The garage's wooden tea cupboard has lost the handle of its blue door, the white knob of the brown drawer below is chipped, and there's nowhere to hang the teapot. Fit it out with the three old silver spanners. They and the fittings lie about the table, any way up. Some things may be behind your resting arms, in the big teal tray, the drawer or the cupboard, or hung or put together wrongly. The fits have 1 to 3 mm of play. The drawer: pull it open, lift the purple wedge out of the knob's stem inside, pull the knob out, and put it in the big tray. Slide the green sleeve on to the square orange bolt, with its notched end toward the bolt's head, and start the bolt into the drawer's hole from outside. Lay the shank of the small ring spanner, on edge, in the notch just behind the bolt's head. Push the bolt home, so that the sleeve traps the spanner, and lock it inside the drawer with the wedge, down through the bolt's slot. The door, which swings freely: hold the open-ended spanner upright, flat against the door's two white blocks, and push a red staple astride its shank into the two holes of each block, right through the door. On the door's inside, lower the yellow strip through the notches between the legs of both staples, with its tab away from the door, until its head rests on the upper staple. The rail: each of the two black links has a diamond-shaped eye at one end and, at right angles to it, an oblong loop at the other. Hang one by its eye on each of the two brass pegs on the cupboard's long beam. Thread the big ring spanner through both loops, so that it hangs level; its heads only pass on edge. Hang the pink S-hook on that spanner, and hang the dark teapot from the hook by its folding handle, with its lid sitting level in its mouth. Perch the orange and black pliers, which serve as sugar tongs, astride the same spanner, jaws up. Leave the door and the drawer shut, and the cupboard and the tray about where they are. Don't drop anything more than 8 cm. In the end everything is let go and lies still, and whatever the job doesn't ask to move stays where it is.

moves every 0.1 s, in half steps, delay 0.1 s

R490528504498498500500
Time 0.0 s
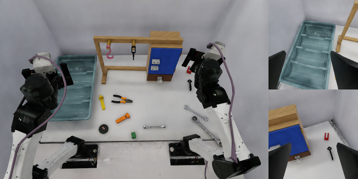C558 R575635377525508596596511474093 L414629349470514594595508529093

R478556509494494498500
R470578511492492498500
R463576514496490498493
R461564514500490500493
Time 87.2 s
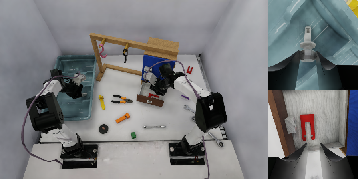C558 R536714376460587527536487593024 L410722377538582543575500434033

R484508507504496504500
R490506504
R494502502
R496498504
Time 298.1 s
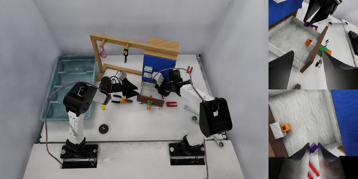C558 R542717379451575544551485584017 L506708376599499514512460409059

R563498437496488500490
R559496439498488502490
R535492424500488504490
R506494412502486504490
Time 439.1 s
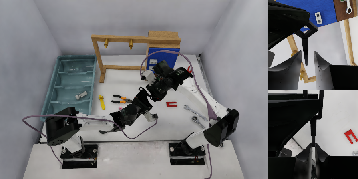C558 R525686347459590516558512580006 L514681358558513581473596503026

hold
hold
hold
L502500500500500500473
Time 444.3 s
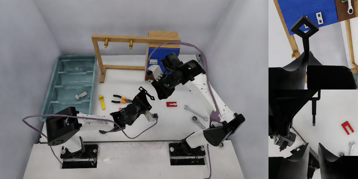C558 R532672346459590516559513579018 L514681359558512581475597503006

R548536534488518495500 L473494515493494476495
R547540528486516495507 L472494511493494474495
R549544528484516495507 L470492509493496470495
R564552535482522495505 L465490514490494466495
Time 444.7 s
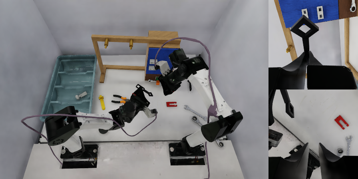C558 R540676353463591518569514571023 L510680363554509583485599499006

R551546526484518495500 L470492509493496472495
R551546522484516495500 L470490509493496470495
R551542524486516495500 L472492509493496470495
R566548533484522495500 L465494514490496466495
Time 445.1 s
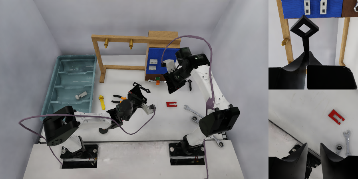C558 R549680359467593516577517562025 L506678365552505586499600495006

R553540526486518495500 L472494509493498474495
R553540528486518495508 L472492509493498472495
R555536529488520493508 L474492509493498470495
R570538539488524493506 L468492511490496466495
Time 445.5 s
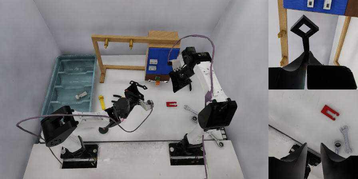C558 R558686363469594512583520552030 L501677369548501587512599492006

R558528531492520492500 L474496507493498474495
R558526533492520490500 L474494507493498472495
R560526535491522488500 L474496509493498470495
R572530545489528486500 L469496513490496466495
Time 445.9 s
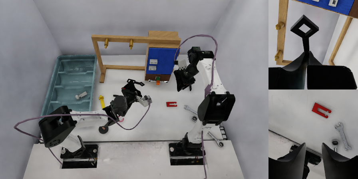C558 R566691369472595509588522541033 L497676371545498589525596489006

R561530529489524488500 L474498507493498474495
R563532527489526486506 L474496507493498472495
R561530529489526486506 L474496507491498472495
R570534543489532486500 L469496513491496468495
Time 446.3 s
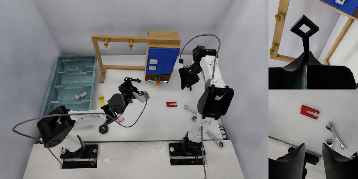C558 R575695374476597508593521531036 L493674374541496591538591487006

R558530531489526488500 L476498507493498476495
R559536529487528487500 L476500507491498474495
R556532533489528484500 L476500509491498472495
R564536545489532482500 L471498513491496468495
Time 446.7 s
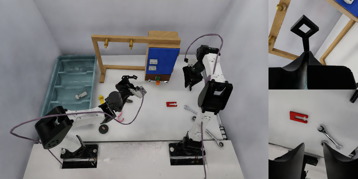C558 R583700381480598506596518519038 L489673377537494593551585486006

R549532528489528486500 L476500509493498476495
R553538526487530485500 L478500509491500474495
R551538530489530482500 L478498509491500470495
R556540545491532480500 L473496513491498468495
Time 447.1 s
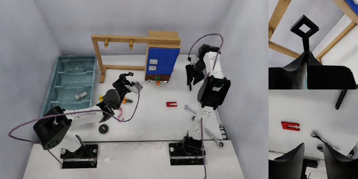C558 R590706388485599505599514508038 L484672380532492594562577485006

R556554547491534480500 L469496515488496466495
R558560545489536480500 L471498517486496465495
R552554540489534480500 L473498517486496467495
R539558528493526484500 L469492521486496461495
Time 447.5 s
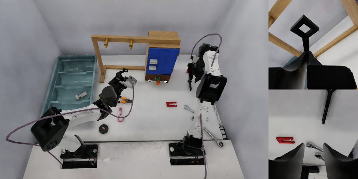C558 R597714398492600505600508495038 L478672383526492596575565486006

R526564509491520486500 L467484526486494455495
R516546493494514490500 L461478530486494449495
R514532495496510490500 L461476530486492447495
R512520495496508492500 L461480530486494447495
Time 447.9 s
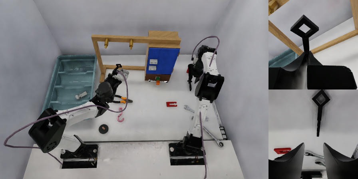C558 R600721401495600504599505488038 L471670388517493598587547488006

R512512493496508492500 L463484530484494447495
R512510491496508492500 L463488530484494447495
R512510491496506492500 L463488530482494447495
R512510491496506492500 L471488531484496453495
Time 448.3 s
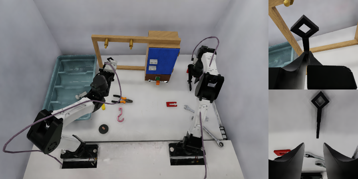C558 R600721401496600505599505488038 L463668394508495600597523493006

R510510490494506494500 L479490531486498459495
R510510490494506494500 L491494524489500468495
R509510488494506494500 L503504524491504480495
R510510490494506494500 L511512524492506490495
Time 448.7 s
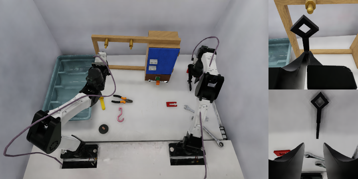C558 R600721401496600505599504488038 L457664398502498600600502498006

R510510490494506494500 L513518525492506498495
R509510488494506494500 L513516525492506500495
R510510490494506494500 L511510524494504502495
R510510490494506494500 L511506522496504502495
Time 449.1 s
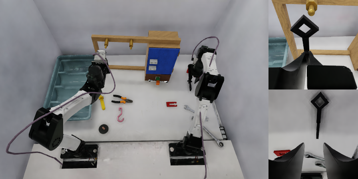C558 R600721401496600505599504488038 L457666402503500600600499497006

R510510490494506494500 L509506520496504502495
R510510490494506494500 L509508516496504502495
R510510490494506494500 L509506512
R508510490494506494500 L508506506
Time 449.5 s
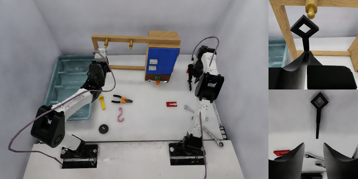C558 R600721401497600505599504487038 L458666404503500600600498497006

R506510490496504496500 L510504506
R504508490 L510504504
R502508492 L510504504
R502502496 L510506504
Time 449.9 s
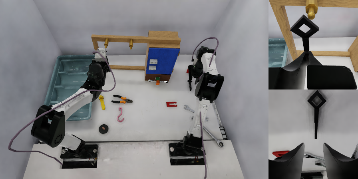C558 R601723400498600503599502486038 L458666404503500600600498497006

L510506504
L508504504
L508504504
L510504504
L510504504
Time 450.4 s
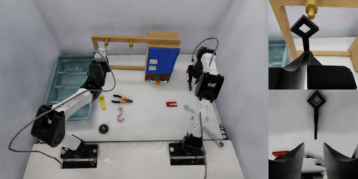C558 R601723400498600502599502485038 L458666404503500600600498497006

R502494500 L510504504
R502492502 L510504504
R500490502 L510506504
R500490502 L508506504
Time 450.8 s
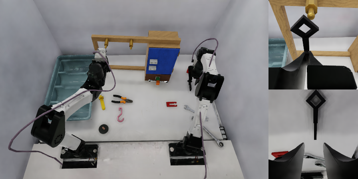C558 R601724400499600502599502485038 L458666404503500600600498497006

R500490502 L506508504
R500490502 L506506502
R500490502 L504506502
R500490502 L504504502
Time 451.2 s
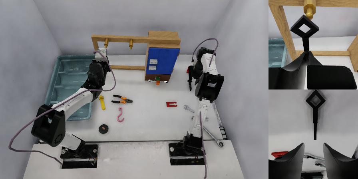C558 R601724400499600502599502485038 L458666404504501600600499496006

R500490502 L504504502
R500490502 L504504502
R500490502 L504504502
R500492502 L504504502
R500492502 L504504500
R500492502
R500492502
R500492502
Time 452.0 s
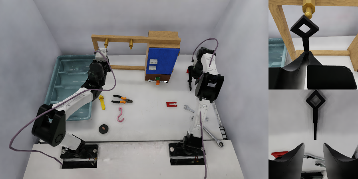C558 R601724400499600502599502485038 L458666405504501600600499496006

R500492502
R500492502 L502500506
R500492502 L505500512500502502495
R500492502 L505500514
R500492502 L503498516
R500492502 L501498518500502502495
R500492502 L499496518
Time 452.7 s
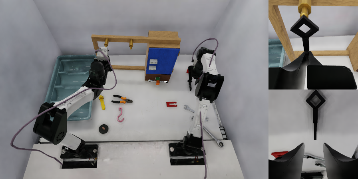C558 R601724400499600502599502485038 L460667406505502600600499495006

R500492502 L497496514
R500492502 L494498506
R500492502 L494498502
R500492502 L492498502
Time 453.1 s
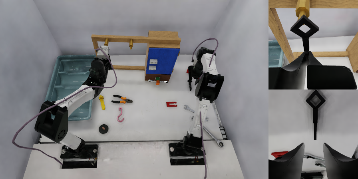C558 R601724400499600502599502485038 L461667408506502600600499494006

R500492502 L492498502
R500492502 L492496502
R500494500 L492496502
L492496502
L492496502
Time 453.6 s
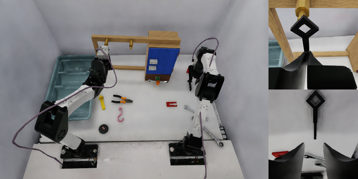C558 R601723400499600503599502485038 L461667408507502600600499493006

L492496502
R500504498 L494496502
R500506498 L496498500
R500504498
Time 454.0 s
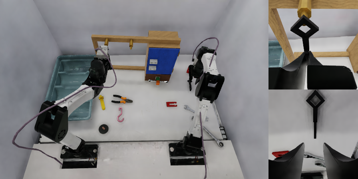C558 R601722400499600503599501485038 L460666408506502600600499494006

R500504498
R500504498
R500506498
R500506498
R500506498
R500504498
R500504498
R498504498
R498504498
R500504498
R500504498
R500504498
R500504498 L498498502
R500504498 L498496504
R500504498 L498496504
R500506498 L498498502
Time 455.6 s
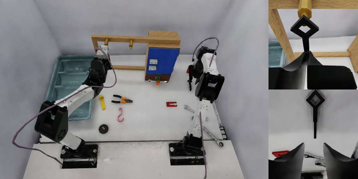C558 R601722400499600503599501485038 L460666409506502600600500494006

R500504500 L500496502
R500504500
R500504500
R500504500
R500504500
R500504500
R500504500
R500504500
R500504500
